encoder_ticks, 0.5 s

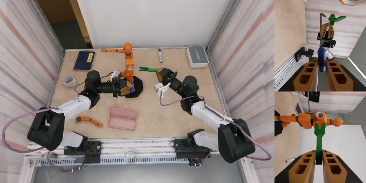R joints 20 65 28 40 -25 -90, 321 -115 279, 71 71 3, -4 -1 100, 14. L joints -24 78 37 35 65 -92, 242 31 257, 1 -100 -4, 14 -3 99, 15. Camera -171 4 939, 50 -1 -87, -2 -100 0
2273,2790,2366,2502,1765,1022,14,1773,2936,2472,2451,2787,998,15

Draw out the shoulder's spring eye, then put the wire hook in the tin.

2273,2790,2366,2502,1765,1022,0,1782,2927,2494,2484,2787,1002,0
